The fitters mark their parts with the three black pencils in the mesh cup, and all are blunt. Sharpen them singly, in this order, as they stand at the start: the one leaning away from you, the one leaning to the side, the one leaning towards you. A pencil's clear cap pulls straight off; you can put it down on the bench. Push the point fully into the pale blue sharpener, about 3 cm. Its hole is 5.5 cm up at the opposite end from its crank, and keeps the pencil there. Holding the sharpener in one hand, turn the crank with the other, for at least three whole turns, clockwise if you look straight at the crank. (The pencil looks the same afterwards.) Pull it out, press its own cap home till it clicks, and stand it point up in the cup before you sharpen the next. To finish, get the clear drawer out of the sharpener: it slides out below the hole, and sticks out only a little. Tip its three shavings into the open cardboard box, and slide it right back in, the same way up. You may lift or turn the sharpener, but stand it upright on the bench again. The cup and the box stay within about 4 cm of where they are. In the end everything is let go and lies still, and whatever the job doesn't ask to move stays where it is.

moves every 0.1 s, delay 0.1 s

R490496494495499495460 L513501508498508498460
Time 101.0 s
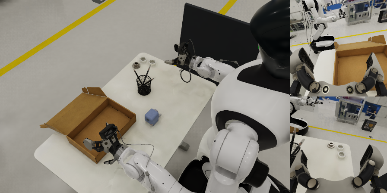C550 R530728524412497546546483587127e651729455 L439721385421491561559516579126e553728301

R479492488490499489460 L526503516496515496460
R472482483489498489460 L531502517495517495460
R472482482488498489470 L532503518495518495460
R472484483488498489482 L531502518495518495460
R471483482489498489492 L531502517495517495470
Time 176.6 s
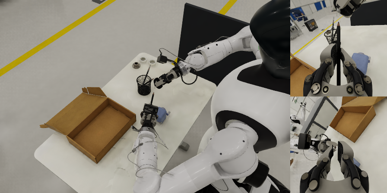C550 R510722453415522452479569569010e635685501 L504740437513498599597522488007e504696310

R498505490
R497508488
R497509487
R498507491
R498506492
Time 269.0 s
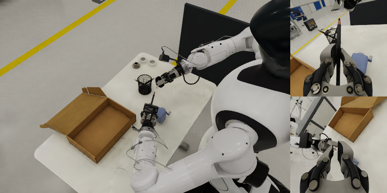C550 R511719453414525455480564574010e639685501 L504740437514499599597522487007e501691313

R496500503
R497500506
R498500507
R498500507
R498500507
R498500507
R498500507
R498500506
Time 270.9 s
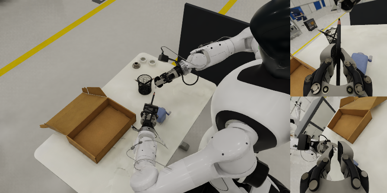C550 R510719453413525457480563575010e637686501 L504740437514499599597522487007e501691313

R498507493
R498508493
R497510491 L502500501
R496509491
R497509492
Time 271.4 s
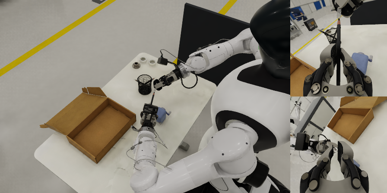C550 R509723449413525456481564575010e635688500 L504740437514498599597522487007e501691313

R498505496
R498505496
R498506495
R498506495
R498506495
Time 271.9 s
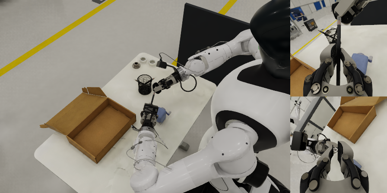C550 R508725447413525456481564575010e633689500 L504740437514498599597522487007e501691313

R498505497
R499503499
hold
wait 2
L500500500500500500530
L500499500500500500530
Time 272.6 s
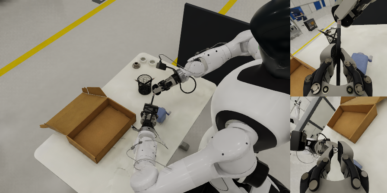C550 R508726446413525457481564575010e633690499 L504740437514499599597522487013e501691313

L500499500500500500523
L499499500500500500506
hold
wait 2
L496500485
L494500470
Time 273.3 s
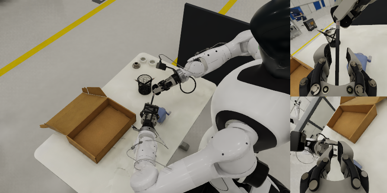C550 R508726446413525457481564575010e633690499 L504740435514498599597522486036e501690311

L495501473
L492493478495502498505
L487486477491504495505
L484486484494501497500
R498494513502500499492 L488486491494502498500
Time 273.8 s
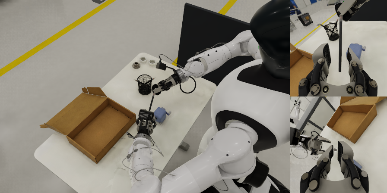C550 R508726446413525457481564575010e633689500 L499737423517506598597516482040e502683301

R496487526503500499492 L490486492492504496500
R493481537503502499492 L483481492491503496500
R495487526 L489486495494502497500
R495487525502501500492 L488485495495502498500
R495485529503500499492 L488486492492503496500
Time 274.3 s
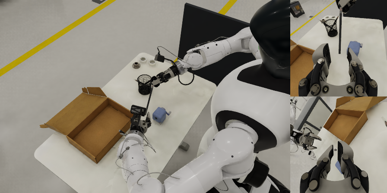C550 R506722457414529457483562577010e634686501 L495732419525519595596505474040e502676297

R492480538504502500492 L483481492491503496500
R494486526 L487486495494501498500
R495489525502501499492 L491492499e502501497
R495488530503501498492 L497499499e502504498
R493482538505502499492
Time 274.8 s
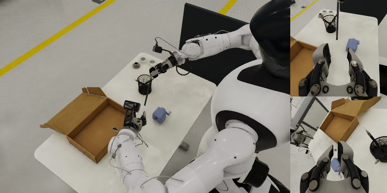C550 R504716472415534460485558580010e634682502 L491727417528526592596499472040e503673295

R496488526504502499492
R495490527504502499492
R495491532505502497492e495499500
R493488539507503497492e493498501
R494490526505502499492
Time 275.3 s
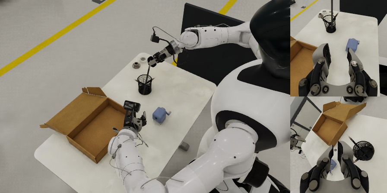C550 R501711487415541467491551586010e632679503 L491727417528526592596499472040e503673295

R495493526505502499492
R495495531507502497492
R494493537508503496492
R495494526506502497492
R496496521505501498492
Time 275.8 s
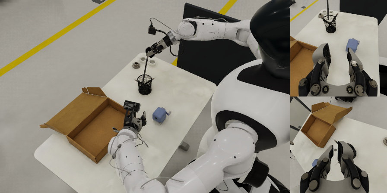C550 R499709502417549475496541591010e628677503 L491727417528526592596499472040e503673295

R497498519505501498492
R497497519505501498492
R497498515504501498492
R497498512503501499492
R498498510
